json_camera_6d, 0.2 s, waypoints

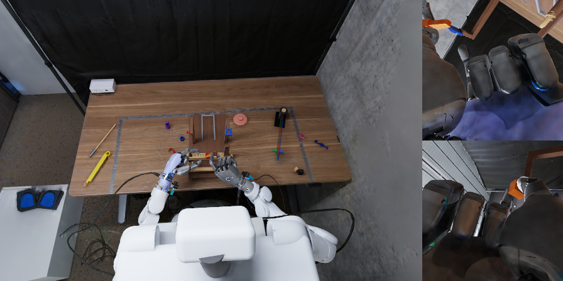R 18 60 1198, -27 -89 36, 50 19 84, 11, tips -56 -156 233, -54 -174 233, -27 -148 136, -6 -149 133, 15 -156 127. L -56 78 1206, 95 -13 29, -24 -89 38, 31, tips -55 152 229, -55 193 230, -23 156 128, -5 159 123, 14 165 116. Camera 1304, 0 -48 -87
{"right": {"position": [0.018, 0.060, 1.198], "rotation": [0.823, -0.406, -0.397, 0.502, 0.193, 0.843], "gripper": 0.011, "thumb": [-0.056, -0.156, 0.233], "index": [-0.054, -0.174, 0.233], "middle": [-0.027, -0.148, 0.136], "ring": [-0.006, -0.149, 0.133], "little": [0.015, -0.156, 0.127]}, "left": {"position": [-0.056, 0.078, 1.206], "rotation": [-0.208, 0.427, 0.880, -0.240, -0.895, 0.377], "gripper": 0.031, "thumb": [-0.055, 0.152, 0.229], "index": [-0.055, 0.193, 0.230], "middle": [-0.023, 0.156, 0.128], "ring": [-0.005, 0.159, 0.123], "little": [0.014, 0.165, 0.116]}}

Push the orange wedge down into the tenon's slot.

{"right": {"position": [0.017, 0.060, 1.198], "rotation": [0.823, -0.406, -0.398, 0.503, 0.194, 0.842], "gripper": 0.000, "thumb": [-0.056, -0.156, 0.233], "index": [-0.054, -0.174, 0.233], "middle": [-0.027, -0.148, 0.137], "ring": [-0.006, -0.149, 0.133], "little": [0.015, -0.156, 0.127]}, "left": {"position": [-0.041, 0.075, 1.211], "rotation": [-0.208, 0.426, 0.880, -0.240, -0.895, 0.377], "gripper": 0.031, "thumb": [-0.055, 0.152, 0.229], "index": [-0.055, 0.193, 0.230], "middle": [-0.023, 0.156, 0.128], "ring": [-0.004, 0.159, 0.124], "little": [0.014, 0.165, 0.116]}}
